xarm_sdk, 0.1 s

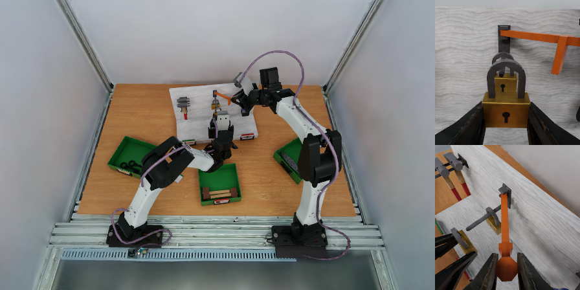R 490 -67 217, 45 69 -57, 83 -55 0, 18. L 453 -2 147, 99 12 -2, 12 -99 1, 36. Camera -156 5 951, 50 0 -86, 0 -100 1
right.set_servo_cartesian([490.1, -67.0, 217.3, -179.6, -55.4, 56.1])
right.set_gripper_position(170)
left.set_servo_cartesian([453.1, -2.1, 147.4, 154.2, -88.8, 32.7])
left.set_gripper_position(329)

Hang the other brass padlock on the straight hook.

right.set_servo_cartesian([490.1, -67.0, 217.5, -179.6, -55.5, 56.2])
right.set_gripper_position(167)
left.set_servo_cartesian([465.7, 3.3, 144.9, 195.4, -87.9, -8.5])
left.set_gripper_position(0)
